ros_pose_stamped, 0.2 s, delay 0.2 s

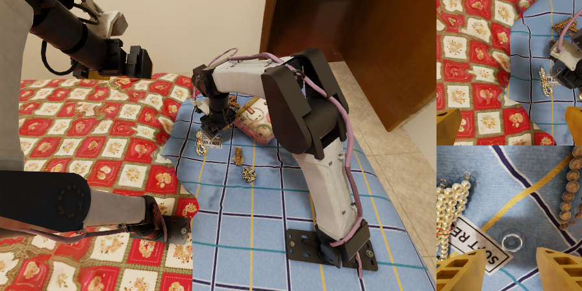R 326 85 35, 2 10 -100, 77 -64 -4, 46. L 274 271 306, 46 -2 -89, 1 -100 3, 94. Camera -57 -5 562, 52 13 -84, 12 -99 -8
right_pose: {position: {x: 0.3262, y: 0.0847, z: 0.0353}, orientation: {x: -0.905, y: -0.422, z: -0.031, w: 0.039}}
right_gripper: {position: 0.0461}
left_pose: {position: {x: 0.2738, y: 0.2714, z: 0.3064}, orientation: {x: 0.971, y: 0.008, z: 0.237, w: 0.011}}
left_gripper: {position: 0.0944}

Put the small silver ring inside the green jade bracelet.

right_pose: {position: {x: 0.3262, y: 0.0860, z: 0.0260}, orientation: {x: -0.905, y: -0.422, z: -0.023, w: 0.049}}
right_gripper: {position: 0.0472}
left_pose: {position: {x: 0.2738, y: 0.2714, z: 0.3065}, orientation: {x: 0.971, y: 0.008, z: 0.237, w: 0.011}}
